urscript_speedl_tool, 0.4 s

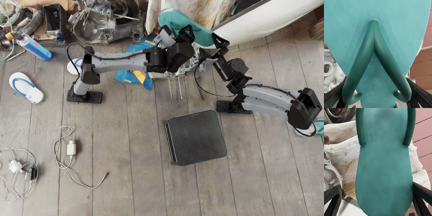R 212 649 431, -50 -6 87, 33 -94 13, 97. L 97 591 440, 32 21 92, 39 -92 7, 73. Camera 890, 0 98 19, 100 0 0

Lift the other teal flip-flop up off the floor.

speedl(in_tool([0.006, -0.001, 0.023, 0.00, 0.01, -0.01]), a=5) # right
rq_move(0) # right
speedl(in_tool([0.002, 0.001, 0.003, 0.00, 0.00, 0.00]), a=5) # left
rq_move(172) # left
